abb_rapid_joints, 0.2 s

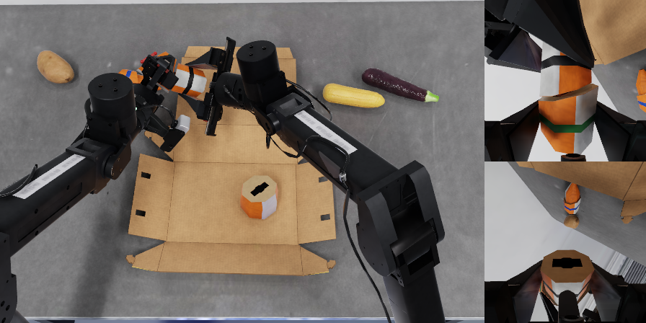R joints 32 131 104 2 -28 135, 501 103 166, 44 82 -36, -83 23 -51, 50. L joints -17 100 63 21 0 119, 505 144 192, 91 -28 -29, -10 53 -84, 57. Camera -15 -15 848, 46 2 -89, 2 -100 -1
T_ROB_R: MoveAbsJ [31.9,130.7,104.3,2.3,-28.3,135.1], vmax, fine, tool0;
T_ROB_R: g_MoveTo 49.6;
T_ROB_L: MoveAbsJ [-17.1,99.6,62.9,21.0,-0.2,118.9], vmax, fine, tool0;
T_ROB_L: g_MoveTo 56.9;

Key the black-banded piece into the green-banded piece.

T_ROB_R: MoveAbsJ [32.3,131.3,105.5,1.8,-27.8,135.3], vmax, fine, tool0;
T_ROB_R: g_MoveTo 7.7;
T_ROB_L: MoveAbsJ [-17.1,99.6,62.9,20.9,-0.1,118.9], vmax, fine, tool0;
T_ROB_L: g_MoveTo 15.6;
